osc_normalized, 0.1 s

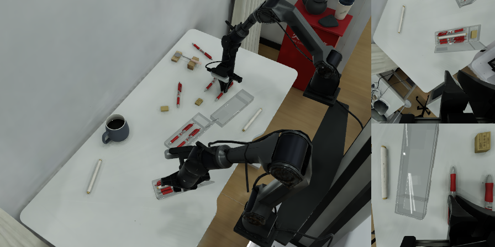R 362 -250 14, -12 32 -94, 99 -8 -15, 10. L 234 338 218, 25 3 -97, -70 -68 -21, 23. Camera -26 742 1232, 30 -50 -82, -86 -51 0

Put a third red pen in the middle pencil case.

[-0.003, 0.024, 0.069, 0.003, 0.013, 0.000, 1.00, 0.000, 0.000, 0.000, 0.000, 0.000, 0.000, 0.52]
